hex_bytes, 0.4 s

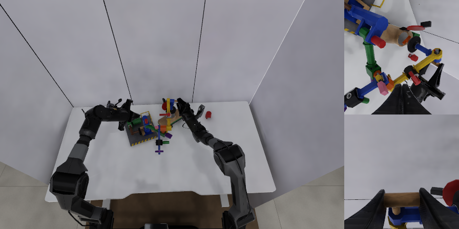R 36 846 649, -46 -6 88, -7 100 3, 34. L -171 769 514, 57 70 44, 33 -68 65, 0. Camera 1071, 0 83 56, 100 1 0

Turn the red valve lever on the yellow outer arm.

7FF8837E380A8367FCAEE800800800800800800FFF
